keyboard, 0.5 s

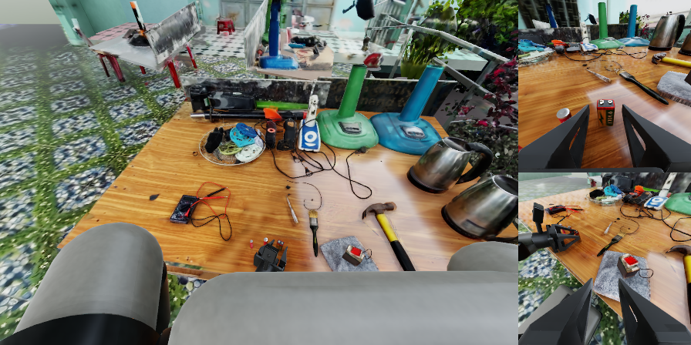R 310 617 181, -48 41 77, 85 1 53, 37. L 72 704 322, 49 13 86, 87 0 -49, 48. Base. Camera 739, 0 72 70, 100 0 0

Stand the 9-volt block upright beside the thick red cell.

L> a2 r9 s1 i1
